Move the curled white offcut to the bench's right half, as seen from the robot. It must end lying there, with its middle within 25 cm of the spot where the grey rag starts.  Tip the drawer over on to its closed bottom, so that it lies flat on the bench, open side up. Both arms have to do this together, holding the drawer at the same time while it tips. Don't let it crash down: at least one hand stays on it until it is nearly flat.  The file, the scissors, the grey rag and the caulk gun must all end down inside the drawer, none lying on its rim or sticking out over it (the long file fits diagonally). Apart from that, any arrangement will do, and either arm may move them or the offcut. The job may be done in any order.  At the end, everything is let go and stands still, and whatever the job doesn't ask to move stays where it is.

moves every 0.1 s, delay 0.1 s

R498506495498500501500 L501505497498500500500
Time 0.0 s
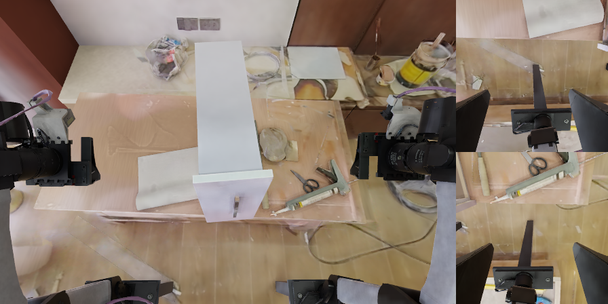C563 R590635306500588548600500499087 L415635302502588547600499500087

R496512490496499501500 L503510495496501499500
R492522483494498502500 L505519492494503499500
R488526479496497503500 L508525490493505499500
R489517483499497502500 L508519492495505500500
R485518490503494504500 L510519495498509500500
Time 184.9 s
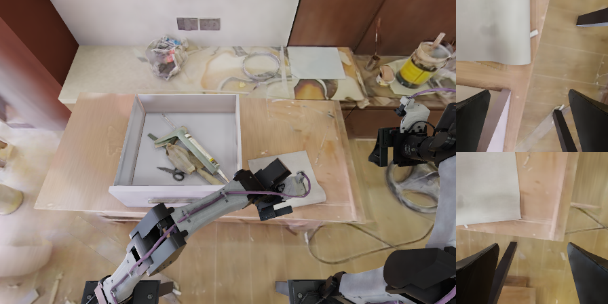C563 R615655325494582556600501510074 L539699303552585508519497402086

L505473505503500494500
L505485503502500496500
L504495502
L503498501
L503499501
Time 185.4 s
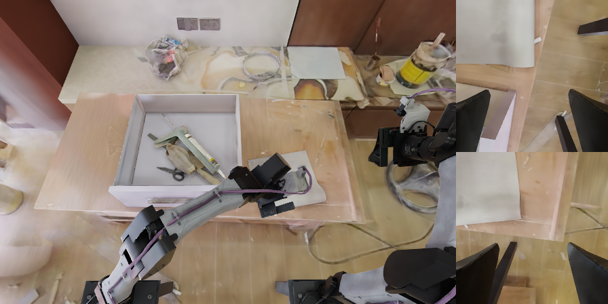C563 R615655325494582556600501510074 L540693303555583510519499402086

L503498501
L503499501
hold
hold
L500502499
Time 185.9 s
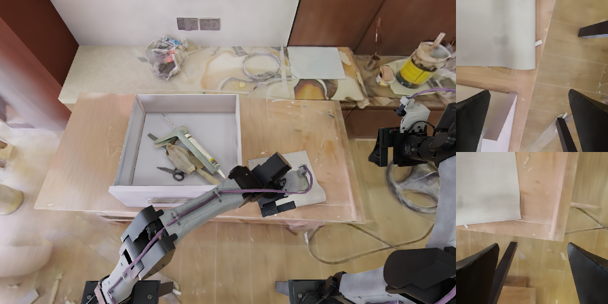C563 R615655325494582556600501510074 L541692304556582511519500402086

L500502500
L500502499
L500502499
L500502499
L500502499
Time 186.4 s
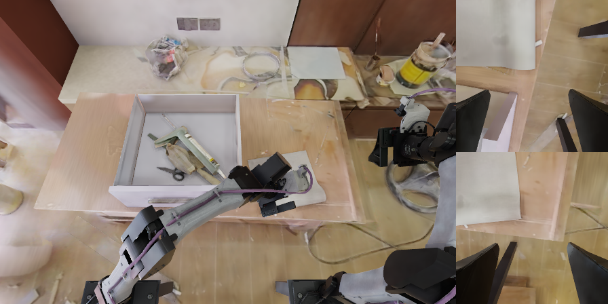C563 R615655325494582556600501510074 L541692304556582511519500402086

L500502500
L500502500
L500502499
L500502500
L500502500
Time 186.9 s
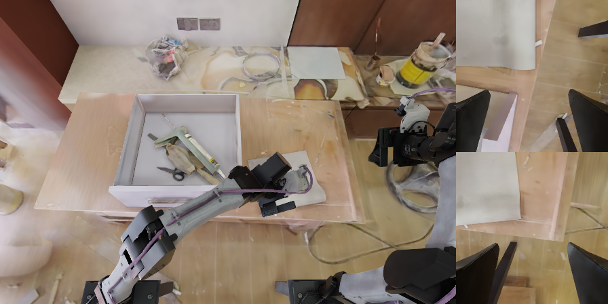C563 R615655325494582556600501510074 L541692304556582511519500402086

L500502500
L500502499
hold
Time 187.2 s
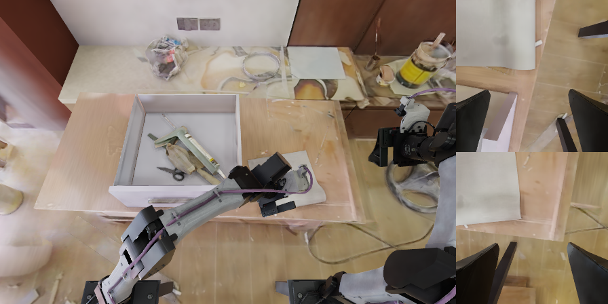C563 R615655325494582556600501510074 L541692304556582511519500402086

L500502500
done
